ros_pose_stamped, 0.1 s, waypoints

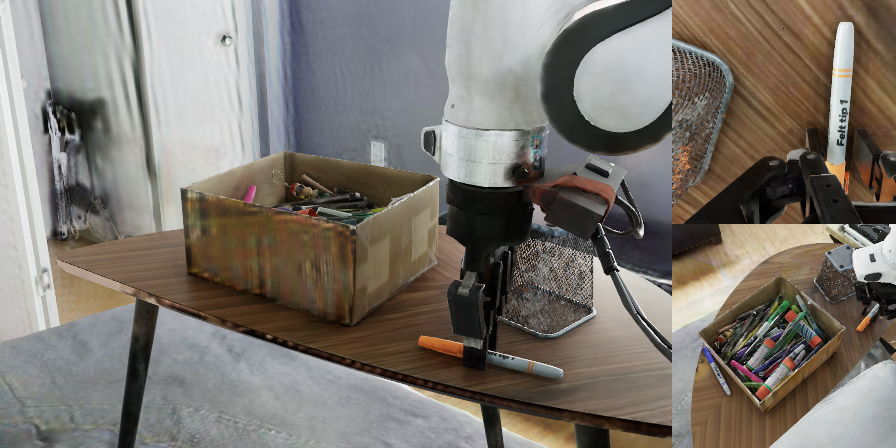R 443 153 13, 0 0 -100, -14 99 0, 28. Camera 179 780 381, 53 -78 -35, -83 -56 0
pose: {position: {x: 0.4427, y: 0.1534, z: 0.0133}, orientation: {x: 0.069, y: -0.998, z: 0.002, w: 0.001}}
gripper: {position: 0.0279}

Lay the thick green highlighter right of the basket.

pose: {position: {x: 0.4430, y: 0.1534, z: 0.0141}, orientation: {x: 0.074, y: -0.997, z: 0.001, w: 0.001}}
gripper: {position: 0.0333}
